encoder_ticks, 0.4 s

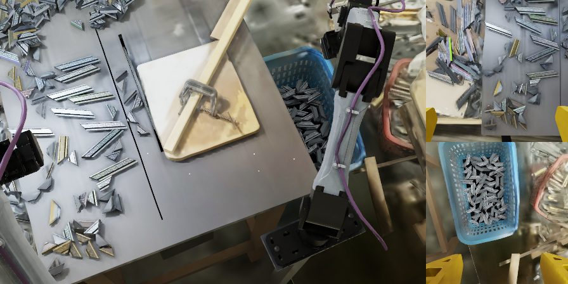R joints -38 154 114 -34 0 -27, 431 -570 -107, 22 -17 -96, -21 -97 12, 59. L joints 12 76 98 -83 7 11, 272 267 318, 49 -2 -87, -3 -100 1, 93. Camera -148 68 1123, 35 -16 -92, -40 -91 0
1617,3804,3349,1663,2044,1740,59,2182,2911,3163,1100,2126,2175,93

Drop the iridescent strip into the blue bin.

1616,3720,3301,1647,2044,1740,60,2182,2911,3163,1100,2126,2175,93
